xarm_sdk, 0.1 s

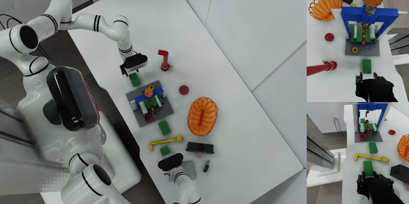R 248 -243 21, 5 49 -87, 99 -10 0, 36. L 300 182 46, -2 -15 -99, -99 10 0, 46. Camera 144 -314 1347, 13 24 -96, 87 -49 -1
right.set_servo_cartesian([248.2, -243.2, 20.9, -179.8, -29.8, 84.0])
right.set_gripper_position(554)
left.set_servo_cartesian([300.0, 182.1, 45.9, 179.8, -8.5, -95.8])
left.set_gripper_position(716)

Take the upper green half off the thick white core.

right.set_servo_cartesian([248.4, -242.5, 20.1, -180.1, -30.2, 84.3])
right.set_gripper_position(752)
left.set_servo_cartesian([300.0, 181.9, 45.8, 179.8, -8.5, -95.7])
left.set_gripper_position(720)
